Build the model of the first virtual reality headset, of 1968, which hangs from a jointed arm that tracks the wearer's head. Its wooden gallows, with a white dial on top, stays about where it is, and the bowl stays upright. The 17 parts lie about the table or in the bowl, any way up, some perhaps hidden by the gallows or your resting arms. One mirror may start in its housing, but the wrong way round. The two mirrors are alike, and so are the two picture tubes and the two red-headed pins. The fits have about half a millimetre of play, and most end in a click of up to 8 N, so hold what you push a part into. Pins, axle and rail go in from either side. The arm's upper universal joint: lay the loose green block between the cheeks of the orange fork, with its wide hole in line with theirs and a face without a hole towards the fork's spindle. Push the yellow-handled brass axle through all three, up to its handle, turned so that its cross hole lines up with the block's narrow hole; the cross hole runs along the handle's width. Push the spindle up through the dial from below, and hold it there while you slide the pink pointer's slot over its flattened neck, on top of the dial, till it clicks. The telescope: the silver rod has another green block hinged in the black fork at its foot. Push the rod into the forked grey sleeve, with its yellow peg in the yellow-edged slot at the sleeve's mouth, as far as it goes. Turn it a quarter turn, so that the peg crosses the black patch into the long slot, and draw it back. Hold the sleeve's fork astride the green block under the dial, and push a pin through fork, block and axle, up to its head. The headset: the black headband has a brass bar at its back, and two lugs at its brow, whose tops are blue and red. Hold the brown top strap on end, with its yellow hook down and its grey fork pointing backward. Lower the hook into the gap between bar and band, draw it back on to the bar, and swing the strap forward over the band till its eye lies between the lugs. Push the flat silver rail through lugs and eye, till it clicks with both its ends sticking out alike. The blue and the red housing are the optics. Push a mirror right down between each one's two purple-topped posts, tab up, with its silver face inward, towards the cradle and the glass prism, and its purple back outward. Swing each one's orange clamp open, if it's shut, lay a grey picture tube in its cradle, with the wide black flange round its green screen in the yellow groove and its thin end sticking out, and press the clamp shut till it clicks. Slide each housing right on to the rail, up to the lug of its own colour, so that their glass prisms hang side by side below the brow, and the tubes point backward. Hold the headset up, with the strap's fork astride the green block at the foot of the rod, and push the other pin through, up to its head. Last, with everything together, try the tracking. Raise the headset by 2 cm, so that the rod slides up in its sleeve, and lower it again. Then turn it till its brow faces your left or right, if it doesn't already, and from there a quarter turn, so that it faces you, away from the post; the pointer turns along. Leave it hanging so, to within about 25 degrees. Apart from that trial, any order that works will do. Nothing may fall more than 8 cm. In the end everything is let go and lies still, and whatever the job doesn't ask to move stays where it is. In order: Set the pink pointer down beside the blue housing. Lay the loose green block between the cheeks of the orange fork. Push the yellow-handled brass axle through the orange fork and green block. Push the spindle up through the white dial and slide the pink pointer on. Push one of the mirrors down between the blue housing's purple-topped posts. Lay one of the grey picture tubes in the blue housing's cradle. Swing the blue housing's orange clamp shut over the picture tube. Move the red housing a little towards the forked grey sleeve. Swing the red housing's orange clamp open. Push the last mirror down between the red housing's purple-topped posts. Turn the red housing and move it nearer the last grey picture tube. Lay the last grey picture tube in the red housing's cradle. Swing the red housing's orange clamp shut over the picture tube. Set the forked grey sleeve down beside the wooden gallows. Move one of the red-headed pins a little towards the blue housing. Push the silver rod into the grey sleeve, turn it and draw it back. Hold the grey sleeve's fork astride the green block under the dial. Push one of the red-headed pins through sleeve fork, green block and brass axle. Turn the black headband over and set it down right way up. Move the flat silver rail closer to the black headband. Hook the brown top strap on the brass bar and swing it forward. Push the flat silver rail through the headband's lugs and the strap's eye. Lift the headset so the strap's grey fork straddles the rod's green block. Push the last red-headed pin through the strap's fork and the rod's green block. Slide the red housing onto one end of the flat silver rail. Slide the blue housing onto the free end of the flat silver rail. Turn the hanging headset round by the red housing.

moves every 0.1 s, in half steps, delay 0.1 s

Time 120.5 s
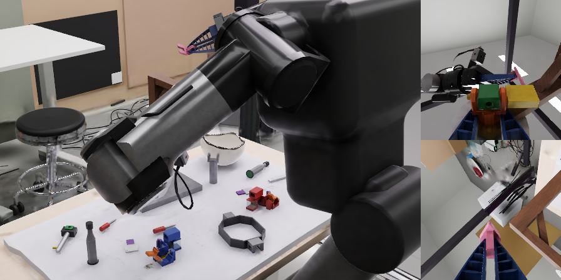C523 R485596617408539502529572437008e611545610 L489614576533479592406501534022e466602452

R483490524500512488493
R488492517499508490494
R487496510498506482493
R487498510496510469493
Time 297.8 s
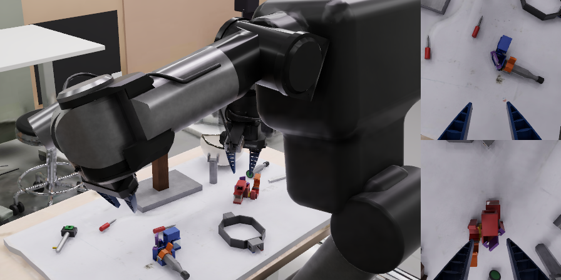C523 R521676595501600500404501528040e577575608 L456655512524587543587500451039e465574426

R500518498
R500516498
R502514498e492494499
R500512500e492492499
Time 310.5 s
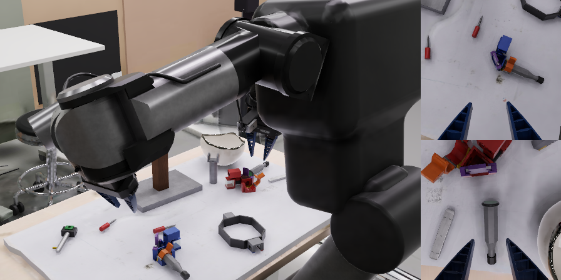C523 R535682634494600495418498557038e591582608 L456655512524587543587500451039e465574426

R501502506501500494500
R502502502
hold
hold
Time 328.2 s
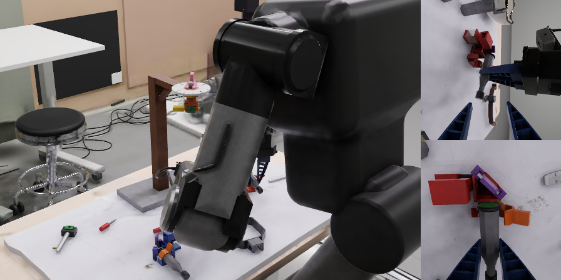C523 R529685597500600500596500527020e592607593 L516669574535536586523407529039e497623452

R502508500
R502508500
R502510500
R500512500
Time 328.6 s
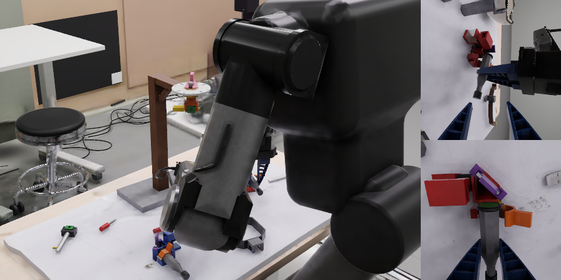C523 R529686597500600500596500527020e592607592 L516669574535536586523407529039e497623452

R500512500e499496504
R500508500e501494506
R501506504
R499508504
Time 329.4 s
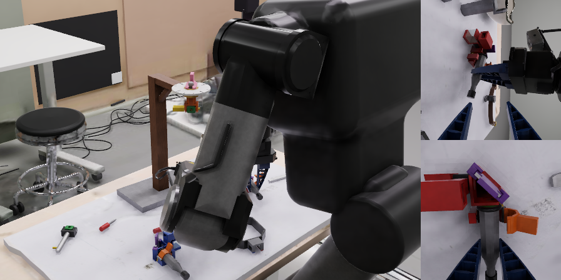C523 R529690597500600500596500527020e592607592 L516669574535536586523407529039e497623452

R500510500
R502512500
R502512500
R502508500
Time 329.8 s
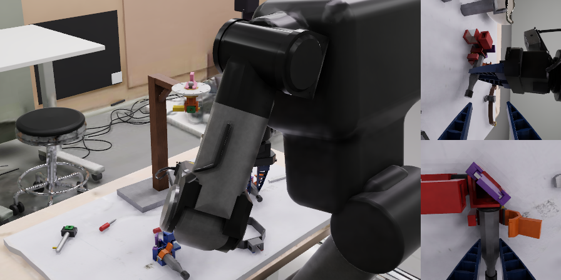C523 R529692597500600500596500527020e592607592 L516669574535536586523407529039e497623452

hold
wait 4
R500500500500500500514
R500500500500500500510
R500500500500500500508
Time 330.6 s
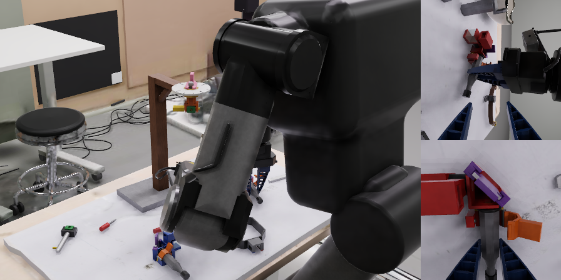C523 R529692597500600500596500527025e592608592 L516669574535536586523407529039e497623452

hold
hold
hold
R502458502500504500500
R502416502500510500500
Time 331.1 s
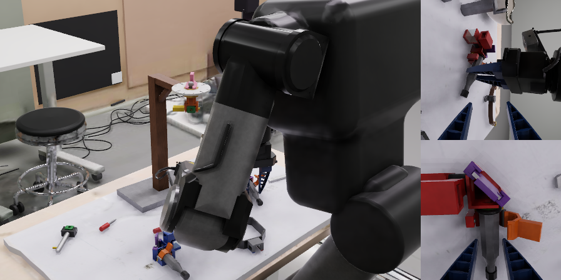C523 R530690596500600500597500526030e592607592 L516669574535536586523407529039e497623452

R502426512502524502500
R504458517502534502500
R512478514500536500500
R513480512500536500500
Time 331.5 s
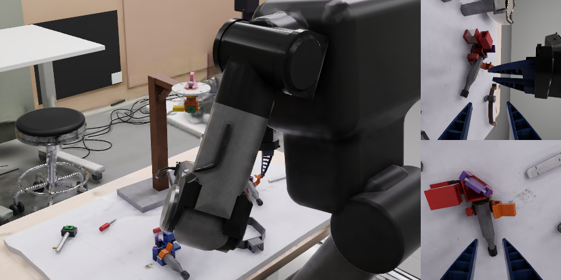C523 R531679598500600501600500508030e594605595 L516669574535536586523407529039e497623452

R515480512500538500500e514484514
R512480514500538500500e514480518
R512482518502536500500
R510484513500536500500
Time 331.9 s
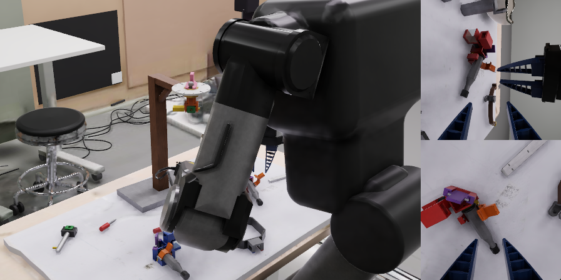C523 R533676600499600501597501477030e598603596 L516669574535536586523407529039e497623452

R514488514500538500500
R512490514500538500500e513486512
R514494514500536498500e512482514
R514496516502534498500
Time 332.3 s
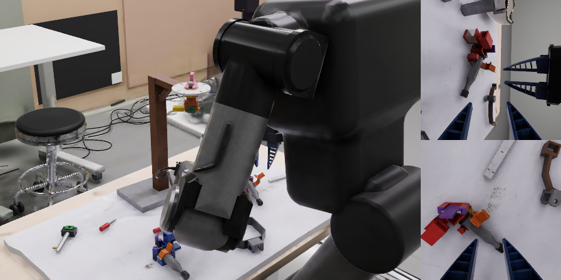C523 R536674603500600500587500451030e600602597 L516669574535536586523407529039e497623452

R512500514500536500500
R512504514500538500500
R514506514500538500500e513492506
R513508510500532500500e511488507
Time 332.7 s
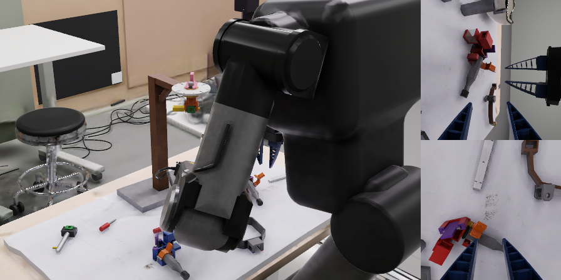C523 R538675605500600500571500429030e602602597 L516669574535536586523407529039e497623452

R511506511502522498500
R507506507500518498500
R509510507500520500500
R507508507500522500500
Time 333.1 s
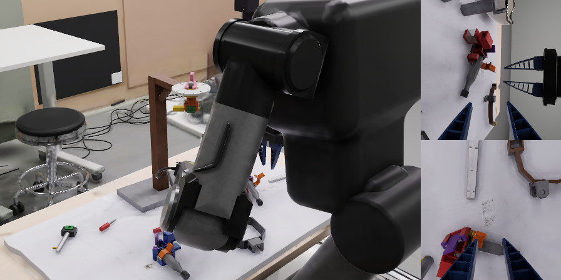C523 R540676607501600501559500419030e603601597 L516669574535536586523407529039e497623452

R505506505500518500500e505492505
R503506504500516500500e505490509
R507506509500514500500
R505504509500514500500
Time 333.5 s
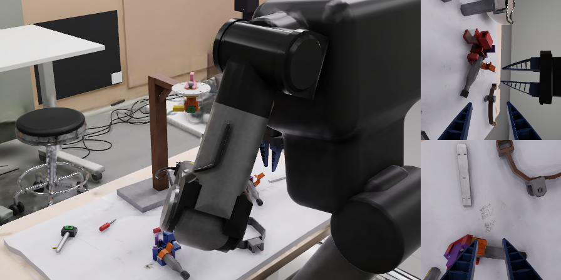C523 R540678607500600501550500413030e604600598 L516669574535536586523407529039e497623452

R507504507500516500500
R505504507500516500500
R505506507500516500500
R503506506500516500500
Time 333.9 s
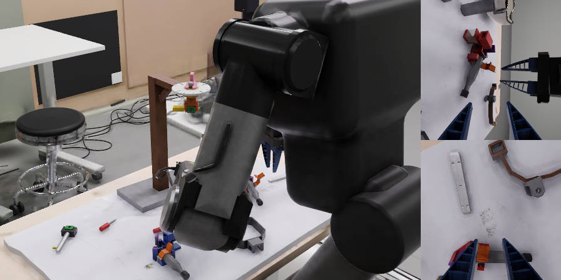C523 R542679608501600500540500409030e605601597 L516669574535536586523407529039e497623452

R503506504500516500500
R503506504500516500500
R505506507500516500500e505494505
R501502504500508500500e503492506
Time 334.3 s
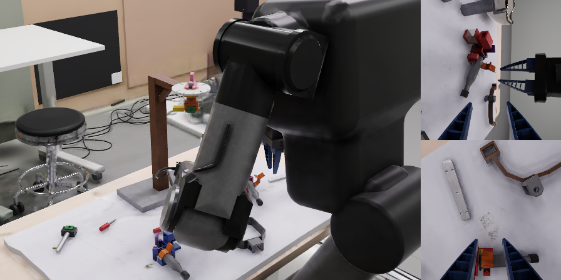C523 R542681609501600500528500404030e606601596 L516669574535536586523407529039e497623452

R503500504
hold
hold
hold
R498510502500502500476
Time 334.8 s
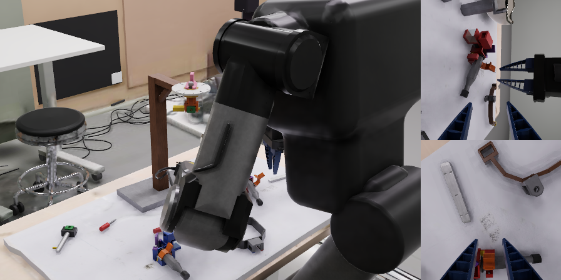C523 R543681610501600500528500404030e606601597 L516669574535536586523407529039e497623452

R494522501500502502476
R490528497500500502488
R496520498
R495520495
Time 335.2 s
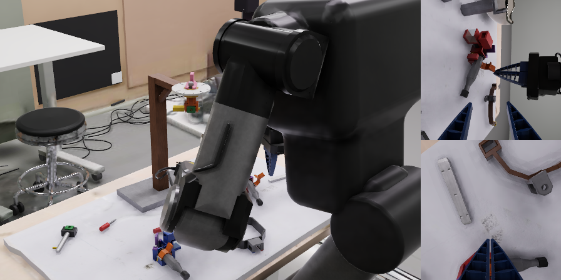C523 R542685610500600500527500404002e604602596 L516669574535536586523407529039e497623452

R488524496
R484524496
R476498495
R471474492
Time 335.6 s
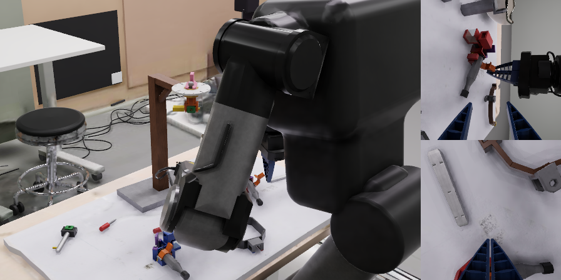C523 R539688609501600500527500404002e601604595 L516669574535536586523407529039e497623452

R463466491
R459468489
R469480492
R481494493
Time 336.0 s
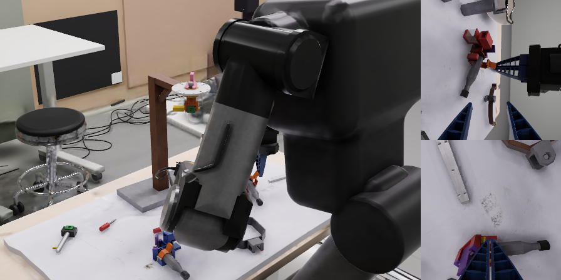C523 R533683608500600500527500404002e597603596 L516669574535536586523407529039e497623452

R489500495
R488500496
R490500499
R490500497
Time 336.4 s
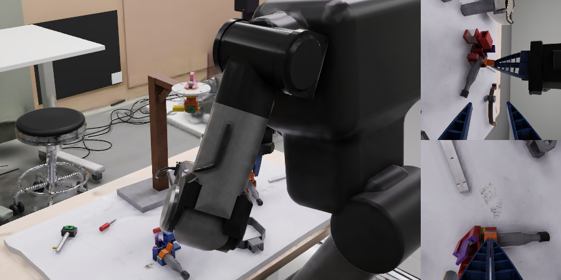C523 R531683607500600500527500404002e595604596 L516669574535536586523407529039e497623452

R490500497
R488500496502502500505
R490500497
R491500495
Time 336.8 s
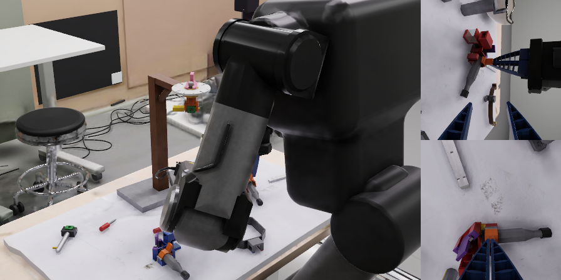C523 R529683606500600501527501404002e593604595 L516669574535536586523407529039e497623452

R494500497
Re497492506
Re497492508
R499498504
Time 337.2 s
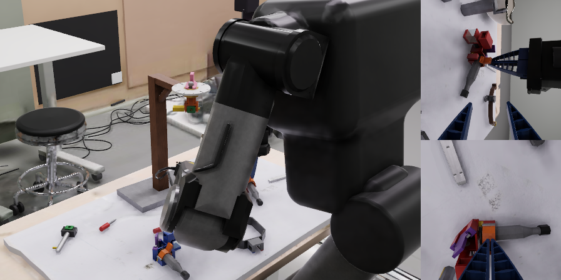C523 R528683606500600501527501404002e592604596 L516669574535536586523407529039e497623452

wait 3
R498502500
R496506499
R494508499
R492508497
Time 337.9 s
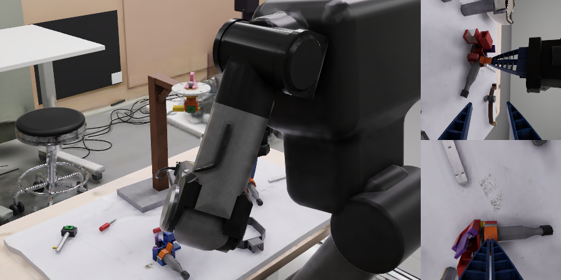C523 R528684606500600501526501403002e592603596 L516669574535536586523407529039e497623452

R492508497
R494508497500498500500
R496506498
R496506498
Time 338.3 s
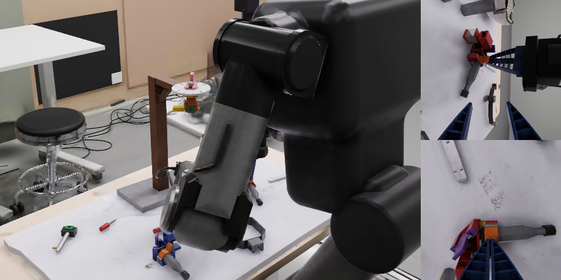C523 R527685606500600501526501404002e591604595 L516669574535536586523407529039e497623452

R496506498
R498506498
R498508498
R500508498
